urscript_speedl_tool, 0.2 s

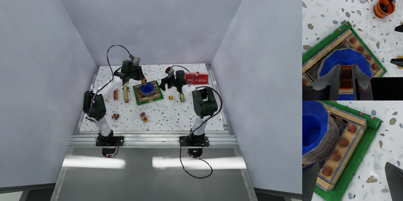R 61 818 648, -69 39 61, 70 16 70, 85. L -103 736 661, 51 54 67, 86 -31 -40, 13. Camera 932, -4 86 51, 100 5 0

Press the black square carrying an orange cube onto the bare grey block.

speedl(in_tool([0.000, 0.000, 0.000, 0.01, 0.00, 0.01]), a=5) # right
rq_move(0) # right
speedl(in_tool([-0.035, 0.103, 0.115, -0.88, 0.16, 0.88]), a=5) # left
rq_move(255) # left
